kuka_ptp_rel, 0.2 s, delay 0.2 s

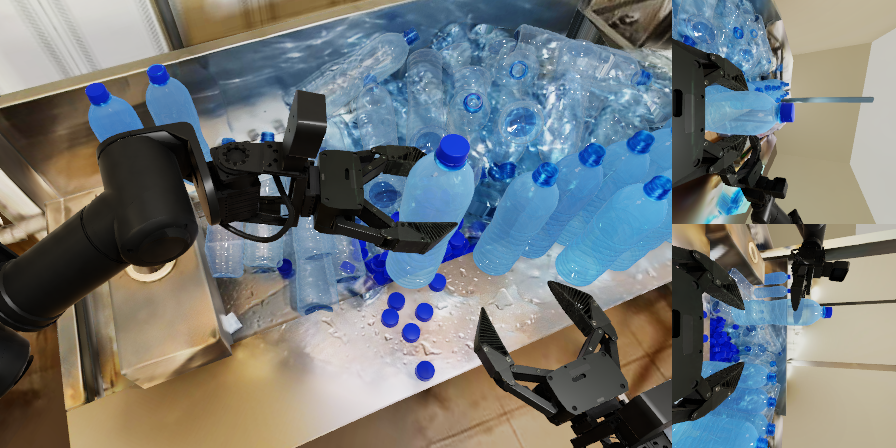R joints -35 -75 69 -122 -57 -19 -8, 471 -111 250, 72 69 -8, 69 -72 1, 95. L joints -36 44 -28 -120 55 38 -21, 505 -12 339, 41 -89 -18, -91 -42 1, 72. Camera 172 2 797, 47 19 -86, 38 -93 0

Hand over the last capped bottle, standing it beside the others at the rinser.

R: PTP_REL {A1 0.26, A2 0.38, A3 0.18, A4 0.59, A5 0.38, A6 -0.33, A7 0.06}
R: GRIP(94.2)
L: PTP_REL {A1 2.08, A2 1.71, A3 1.73, A4 -1.46, A5 0.85, A6 -0.61, A7 1.13}
L: GRIP(31.3)
